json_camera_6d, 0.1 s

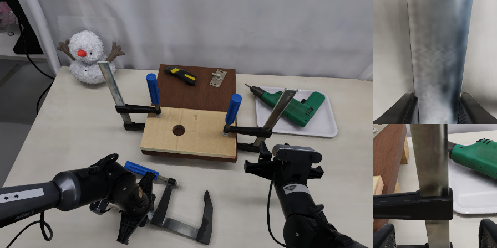R 214 58 557, 6 -56 82, 100 8 -1, 49. L -103 230 587, 14 59 79, 30 -79 53, 25. Camera 664, 0 -53 -85
{"right": {"position": [0.214, 0.058, 0.557], "rotation": [0.061, -0.822, -0.567, 0.996, 0.084, -0.013], "gripper": 0.049}, "left": {"position": [-0.103, 0.230, 0.587], "rotation": [-0.943, -0.169, 0.288, 0.305, -0.788, 0.535], "gripper": 0.025}}

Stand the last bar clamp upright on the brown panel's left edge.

{"right": {"position": [0.214, 0.058, 0.557], "rotation": [0.060, -0.822, -0.567, 0.997, 0.082, -0.013], "gripper": 0.050}, "left": {"position": [-0.141, 0.221, 0.567], "rotation": [-0.873, -0.382, 0.305, 0.480, -0.787, 0.388], "gripper": 0.000}}
